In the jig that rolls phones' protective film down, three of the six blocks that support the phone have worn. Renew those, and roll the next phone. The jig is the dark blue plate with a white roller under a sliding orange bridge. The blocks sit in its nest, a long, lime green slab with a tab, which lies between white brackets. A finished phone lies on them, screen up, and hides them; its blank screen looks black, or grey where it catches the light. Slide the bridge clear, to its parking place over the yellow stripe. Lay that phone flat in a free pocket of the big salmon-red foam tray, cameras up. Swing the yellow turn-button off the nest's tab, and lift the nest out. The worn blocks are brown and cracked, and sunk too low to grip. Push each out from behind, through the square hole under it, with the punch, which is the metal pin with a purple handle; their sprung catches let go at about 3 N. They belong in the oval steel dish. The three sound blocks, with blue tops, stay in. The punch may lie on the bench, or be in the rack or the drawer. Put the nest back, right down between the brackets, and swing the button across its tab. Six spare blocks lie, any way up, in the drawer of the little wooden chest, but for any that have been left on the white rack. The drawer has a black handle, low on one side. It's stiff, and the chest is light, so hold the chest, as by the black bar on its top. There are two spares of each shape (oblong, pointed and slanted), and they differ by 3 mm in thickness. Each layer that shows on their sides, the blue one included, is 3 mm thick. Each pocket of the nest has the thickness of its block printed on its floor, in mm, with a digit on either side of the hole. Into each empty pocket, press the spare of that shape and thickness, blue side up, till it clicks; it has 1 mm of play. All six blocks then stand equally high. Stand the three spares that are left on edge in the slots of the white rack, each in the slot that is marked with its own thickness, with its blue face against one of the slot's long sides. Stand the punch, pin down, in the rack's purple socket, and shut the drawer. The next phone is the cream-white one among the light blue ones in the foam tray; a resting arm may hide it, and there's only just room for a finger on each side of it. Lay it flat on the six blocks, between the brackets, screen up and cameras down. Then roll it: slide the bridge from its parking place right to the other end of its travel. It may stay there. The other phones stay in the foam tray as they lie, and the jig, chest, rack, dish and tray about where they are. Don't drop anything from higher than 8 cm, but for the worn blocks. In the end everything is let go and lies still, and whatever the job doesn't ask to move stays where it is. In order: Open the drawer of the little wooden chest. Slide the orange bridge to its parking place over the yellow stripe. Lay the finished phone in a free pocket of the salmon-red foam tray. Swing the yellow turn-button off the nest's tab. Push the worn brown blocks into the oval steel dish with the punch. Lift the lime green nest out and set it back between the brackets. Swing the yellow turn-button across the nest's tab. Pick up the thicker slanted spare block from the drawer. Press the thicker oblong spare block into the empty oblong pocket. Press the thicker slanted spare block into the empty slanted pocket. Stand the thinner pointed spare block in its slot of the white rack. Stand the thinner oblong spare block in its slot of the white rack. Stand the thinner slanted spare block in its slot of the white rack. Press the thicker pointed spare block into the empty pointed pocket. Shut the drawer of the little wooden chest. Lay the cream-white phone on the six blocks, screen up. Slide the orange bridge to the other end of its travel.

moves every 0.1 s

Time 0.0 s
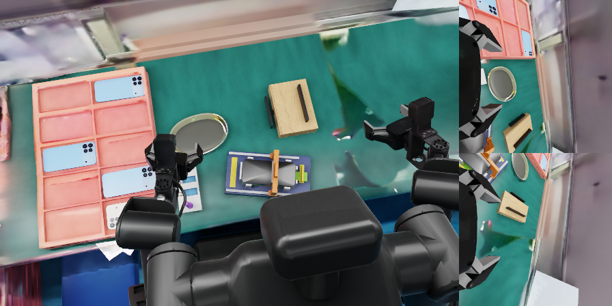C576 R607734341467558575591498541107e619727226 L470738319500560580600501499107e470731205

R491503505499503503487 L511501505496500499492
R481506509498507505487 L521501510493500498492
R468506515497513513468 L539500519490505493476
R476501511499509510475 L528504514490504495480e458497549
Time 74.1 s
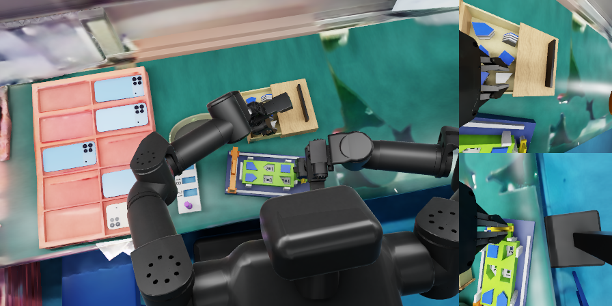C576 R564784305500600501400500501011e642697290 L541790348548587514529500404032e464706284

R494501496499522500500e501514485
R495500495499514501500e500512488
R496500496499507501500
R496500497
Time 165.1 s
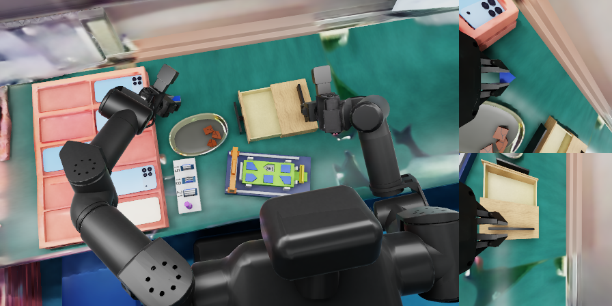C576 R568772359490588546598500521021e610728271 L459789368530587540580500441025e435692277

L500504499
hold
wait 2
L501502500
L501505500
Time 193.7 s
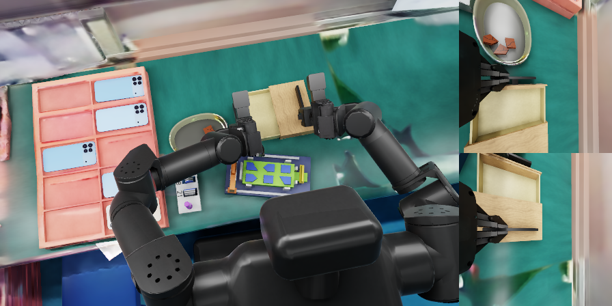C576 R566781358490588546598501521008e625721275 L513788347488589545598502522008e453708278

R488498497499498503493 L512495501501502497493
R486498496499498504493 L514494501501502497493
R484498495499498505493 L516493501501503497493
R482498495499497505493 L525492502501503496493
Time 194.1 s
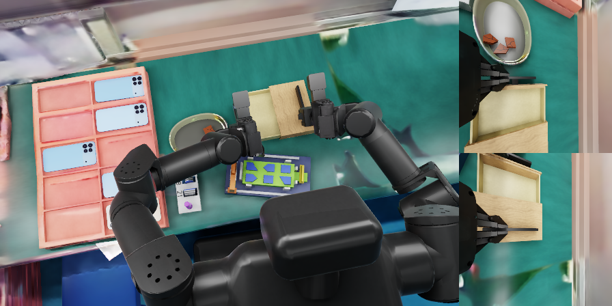C576 R566781358490588545598501521008e625721275 L514788347488588545598502522008e454708278

R481498495499497505493 L533492504501503496493
R480498495499497505493 L540492505501503495493
R479498495499497505493 L542492505501503495493
R479498494499497505493 L543492505501503496494
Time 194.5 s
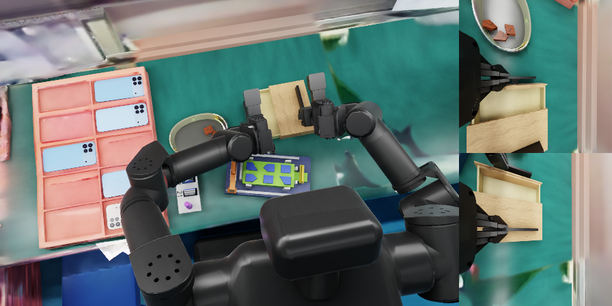C576 R566781358489588545598501521008e625721275 L523788349490588546598500521007e461709280

R478498494499497506493 L544492505501503496494
R478498495499497506493 L544491505501503495493
R479498495499497505493 L544491504501503495493
R480498495499497505493 L545491504501504495493
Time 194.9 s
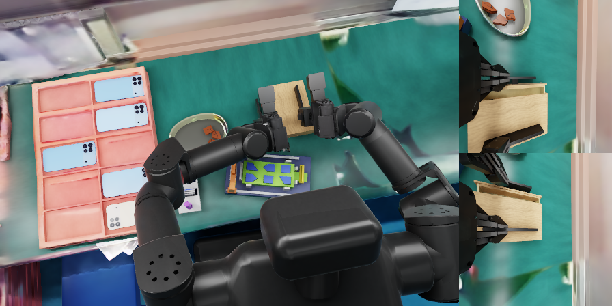C576 R565781358488588545598502522008e625721275 L534787351491588546598499520008e470710283

R480498495499497505493 L535491502501504495493e519503501
R481498495499497505493 L524491500501503496493e509503499
R481498494499497505493 L519492499500502496493
R481498494499497504493 L519491499500503496493
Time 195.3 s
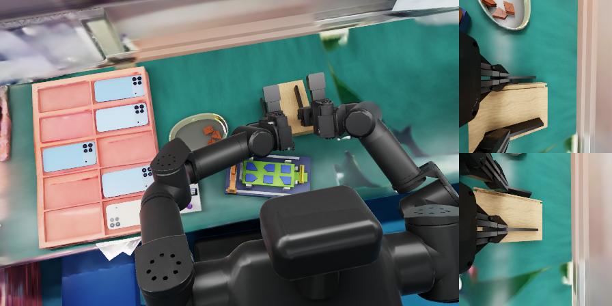C576 R565781358488588545598502522008e625721275 L537787352492588546598499520008e473711283

R481498494499497504493 L519491499501503496493
R481498494499497505493 L519491499501503496493
R481498494499497505493 L519491499501503496493
R481498494499497504493 L519491499501503496493
R479498493499497505493 L521490499501503495493
R479498493499497505493 L521491499501503495493
R479498494499497505493 L521491499501503495493
R479498494499497505493 L521490499501503495493
R479498493499497505493 L521490499501503496493
R479498493499497505493 L521490499501503496493
R479498494499497505493 L521490499501503496493
R479498494499497505493 L521491499501503495493
R479498493499497505493 L521491499501503495493
R479497493498497509493 L521490499502504492493
R478497493497497512493 L522490499502504488493
R477497492497497513492 L523489498502503488493
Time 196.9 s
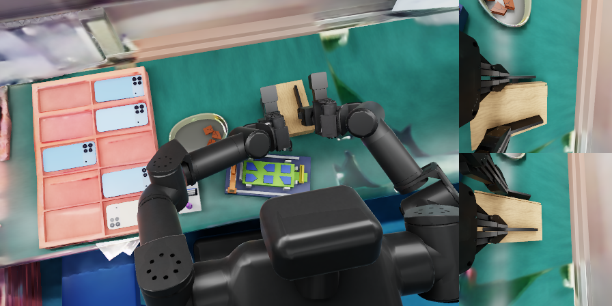C576 R565781359483588545597508522009e626721274 L537788352498588547598492519008e471712282

R476497491497497513492 L525488498502503489493
R475497490497497512491 L527487498502504490492
R474497490497496510491 L528487498502504491492
R473497489497496510491 L529486498502504492492
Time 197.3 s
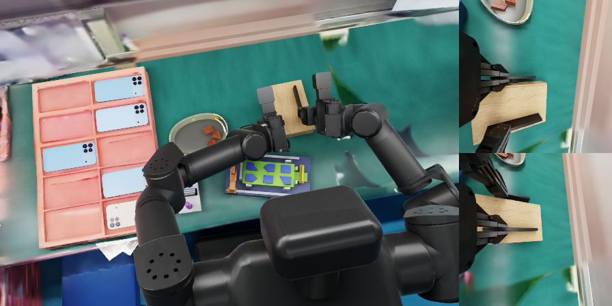C576 R564781359477587544596514522010e627721274 L537788352501588548597488520009e469712281

R472497489497496510491 L531485498502505491492
R472496489497496509491 L532485498502505491492
R472496489497496508491 L533484498502505491492
R472496489498496508490 L533484498502505491492
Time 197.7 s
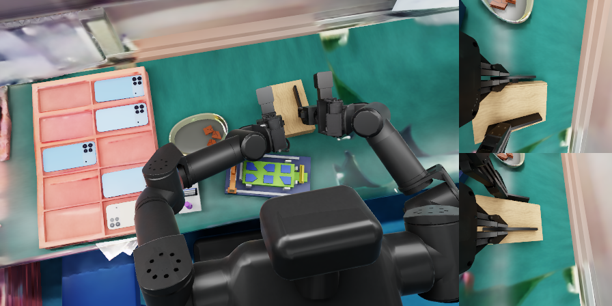C576 R565781359476587543596516522011e628720274 L538788352503588548597486519009e468713280

R472496488498496508490 L533484498502505491492
R472496488498496508490 L533484498502505492492
R471496488498495507490 L532484498502505492492
R471496488498495507490 L532484498502505492492
R471496488498495507490 L532484498502505492492
R471496488498495507490 L532484497502505492492
R471496488498495507490 L532484497502505492492
R484498493499497504490 L515491499501502496492
R496499499500499501490 L499499500500500500492
